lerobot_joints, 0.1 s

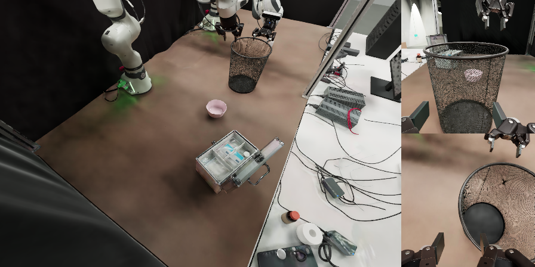R joints 16 -7 8 -126 33 127 -97, 472 -219 328, 1 47 -88, 98 18 10, 54. L joints -6 32 -19 -109 -95 120 141, 564 74 221, 2 -98 -18, -100 -2 0, 88. Camera 824 -1099 768, -30 49 -82, 85 53 1
{"right_j1.pos": 15.6, "right_j2.pos": -7.1, "right_j3.pos": 8.3, "right_j4.pos": -125.6, "right_j5.pos": 33.3, "right_j6.pos": 126.7, "right_j7.pos": -96.9, "right_grip.pos": 61, "left_j1.pos": -6.1, "left_j2.pos": 32.1, "left_j3.pos": -18.7, "left_j4.pos": -109.4, "left_j5.pos": -95.2, "left_j6.pos": 120.1, "left_j7.pos": 141.3, "left_grip.pos": 100}

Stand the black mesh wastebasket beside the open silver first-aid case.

{"right_j1.pos": 15.9, "right_j2.pos": -6.5, "right_j3.pos": 9.2, "right_j4.pos": -124.9, "right_j5.pos": 30.8, "right_j6.pos": 126.9, "right_j7.pos": -94.7, "right_grip.pos": 62, "left_j1.pos": -6.1, "left_j2.pos": 32.1, "left_j3.pos": -18.7, "left_j4.pos": -109.4, "left_j5.pos": -95.2, "left_j6.pos": 120.1, "left_j7.pos": 141.3, "left_grip.pos": 99}
